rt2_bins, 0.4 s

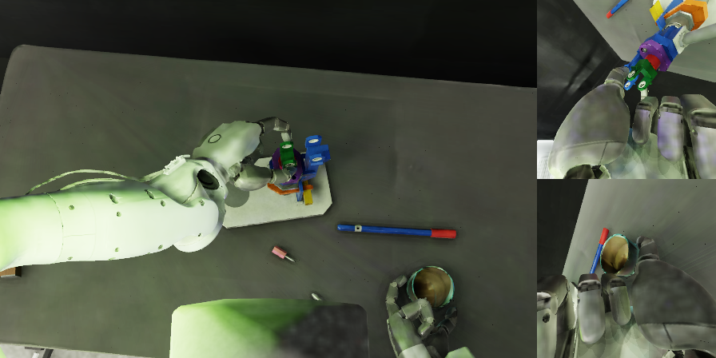R 259 -288 44, 78 -56 -27, -58 -81 1, 85, tips -63 -40 201, -63 -142 200, -29 -73 101, -9 -77 96, 10 -85 87. L 468 -27 200, 7 -68 -73, 99 13 -3, 44, tips -49 70 198, -48 122 197, -23 80 98, -2 81 92, 15 86 84. Camera 175 2 1053, 28 0 -96, 0 -100 0

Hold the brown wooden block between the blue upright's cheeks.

0 137 122 119 128 128 126 128 130 121 129 130 132 129 128 128 128 128 128 128 128 128 128 128 128 128 128 128 128 130 128 128 128 128 128 128 128 128 128 128 128 128 128 128 128
